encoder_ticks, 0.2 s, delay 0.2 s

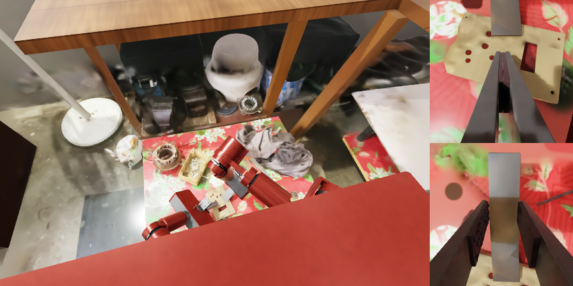R joints 122 -105 -124 -64 -16 103 98, 381 -181 53, 17 -35 -92, -91 -42 0, 26. L joints -78 -103 150 -80 13 43 6, 327 -69 23, 29 -61 -73, -90 -43 0, 0. Torso joints 360. Base. Head -14 57. Camera 110 -17 806, 52 -13 -84, -25 -97 0
3440,848,638,1315,1861,3224,3162,26,1161,871,3750,1138,2196,2537,2119,0,360,0,0,2048,1887,2699

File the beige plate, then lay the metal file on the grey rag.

3443,844,636,1326,1860,3220,3164,0,1159,873,3749,1140,2193,2542,2120,0,360,0,0,2048,1888,2699
